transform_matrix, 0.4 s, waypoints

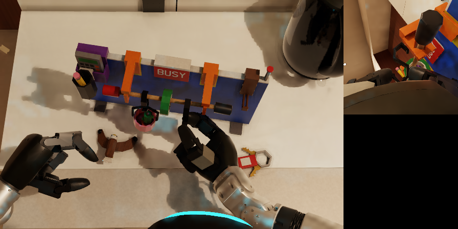R 311 20 164, 41 68 61, 86 -6 -51, 21, tips -30 70 126, -26 99 122, -56 44 54. L 203 168 189, 0 -89 -46, 89 -21 41, 30, tips 7 66 131, 4 103 134, 43 41 59. Camera 16 30 871, 40 2 -92, 10 -100 2
right matrix: 0.307 0.860 0.406 0.311 -0.731 -0.060 0.680 0.020 0.609 -0.506 0.611 0.164; gripper: 0.021; thumb: -0.030 0.070 0.126; index: -0.026 0.099 0.122; middle: -0.056 0.044 0.054
left matrix: 0.457 0.889 -0.003 0.203 0.405 -0.211 -0.890 0.168 -0.792 0.406 -0.456 0.189; gripper: 0.030; thumb: 0.007 0.066 0.131; index: 0.004 0.103 0.134; middle: 0.043 0.041 0.059

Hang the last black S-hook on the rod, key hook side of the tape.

right matrix: 0.290 0.877 0.384 0.329 -0.727 -0.059 0.684 0.020 0.623 -0.478 0.620 0.152; gripper: 0.005
left matrix: 0.445 0.895 -0.002 0.201 0.414 -0.207 -0.887 0.170 -0.794 0.394 -0.463 0.186; gripper: 0.029; thumb: 0.007 0.067 0.131
